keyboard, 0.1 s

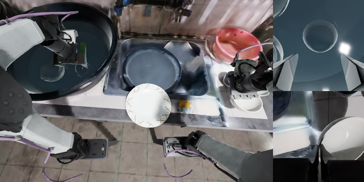R 433 452 167, 35 89 27, 94 -34 -12, 2. L -292 467 333, 1 95 33, 100 -1 2, 87. Camera 752, 1 92 39, 100 -2 0

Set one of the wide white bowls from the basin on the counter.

R> d8 f2 s6 x2
